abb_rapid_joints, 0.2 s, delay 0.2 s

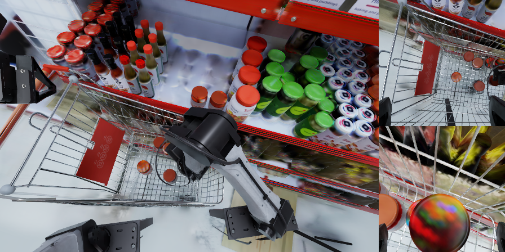R joints 44 146 41 46 32 29, 314 -50 -163, 69 -7 -72, 4 -99 14, 93. L joints 11 76 98 -83 6 13, 275 264 319, 49 -1 -87, -5 -100 -1, 87. Camera 56 6 562, 44 -10 -89, -11 -99 5
T_ROB_R: MoveAbsJ [44.2,145.7,41.5,46.3,32.0,29.3], vmax, fine, tool0;
T_ROB_R: g_MoveTo 92.7;
T_ROB_L: MoveAbsJ [11.3,76.0,98.5,-83.4,6.4,12.5], vmax, fine, tool0;
T_ROB_L: g_MoveTo 87.0;

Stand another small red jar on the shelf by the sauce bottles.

T_ROB_R: MoveAbsJ [41.9,154.6,46.9,50.8,29.6,27.2], vmax, fine, tool0;
T_ROB_R: g_MoveTo 92.4;
T_ROB_L: MoveAbsJ [11.3,76.0,98.5,-83.4,6.3,12.4], vmax, fine, tool0;
T_ROB_L: g_MoveTo 86.5;
